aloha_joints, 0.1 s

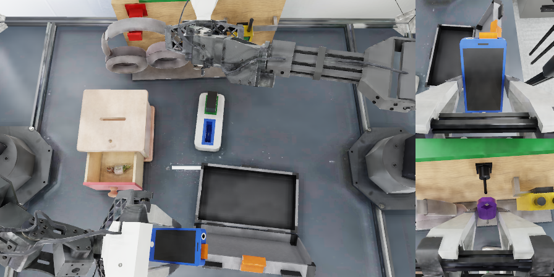R joints -16 25 -16 -44 73 86, 266 -10 195, 67 -2 -74, -1 -100 2, 22. L joints -32 -7 14 36 44 -49, -175 44 274, -3 -74 -67, -100 4 0, 52. Camera -163 -9 792, 30 -1 -96, 0 -100 1
[-0.561, -0.119, 0.253, 0.628, 0.767, -0.847, 0.83, -0.284, 0.443, -0.271, -0.765, 1.276, 1.504, 0.35]

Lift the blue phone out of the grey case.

[-0.566, -0.105, 0.226, 0.616, 0.786, -0.840, 0.58, -0.294, 0.437, -0.272, -0.767, 1.269, 1.501, 0.10]
